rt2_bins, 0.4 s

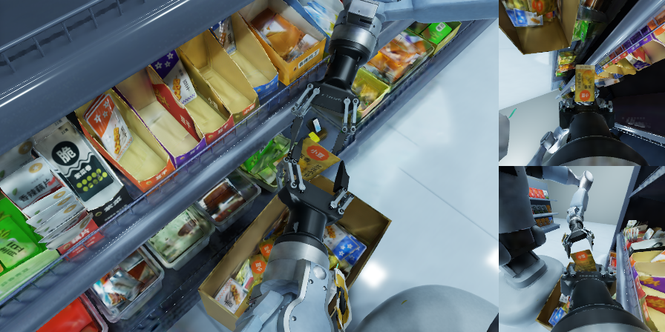R 424 -37 628, -34 82 -46, 92 40 4, 64. L 402 -31 662, 50 -85 -17, 82 41 39, 74. Camera 228 291 1179, 38 -37 -85, -69 -72 0

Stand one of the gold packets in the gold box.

0 128 128 128 128 128 128 113 128 128 127 128 128 129 119
